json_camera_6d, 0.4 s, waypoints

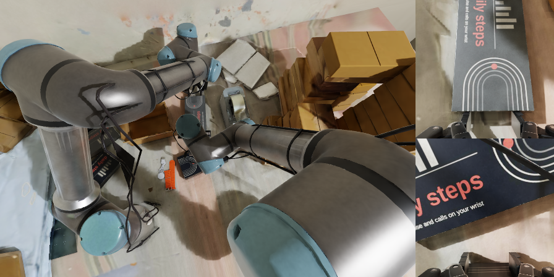R -56 -9 830, 1 9 100, -100 5 0, 56. L -65 -225 903, 4 57 82, -100 5 1, 56. Camera 761, -3 -37 -93
{"right": {"position": [-0.056, -0.009, 0.830], "rotation": [0.052, 0.995, -0.090, -0.999, 0.053, 0.001], "gripper": 0.056}, "left": {"position": [-0.065, -0.225, 0.903], "rotation": [0.040, 0.823, -0.566, -0.998, 0.055, 0.009], "gripper": 0.056}}

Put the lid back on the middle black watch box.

{"right": {"position": [-0.057, -0.010, 0.809], "rotation": [0.050, 0.995, -0.085, -0.999, 0.051, 0.000], "gripper": 0.058}, "left": {"position": [-0.067, -0.237, 0.889], "rotation": [0.039, 0.819, -0.573, -0.999, 0.052, 0.007], "gripper": 0.058}}
